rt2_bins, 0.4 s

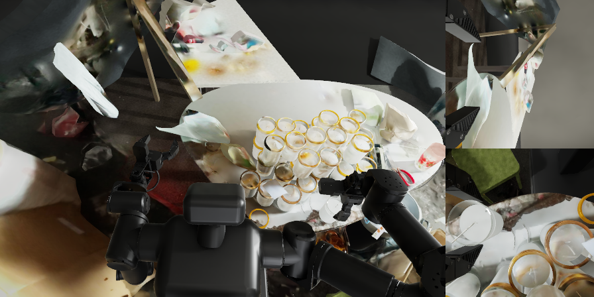R 211 -461 110, 0 0 -100, 100 -6 0, 78. L 479 235 159, 96 -14 -26, -14 -99 1, 108. Camera -168 -27 1103, 53 1 -85, 3 -100 1

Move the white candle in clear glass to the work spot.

0 128 129 122 128 129 129 104 128 128 128 128 128 128 0
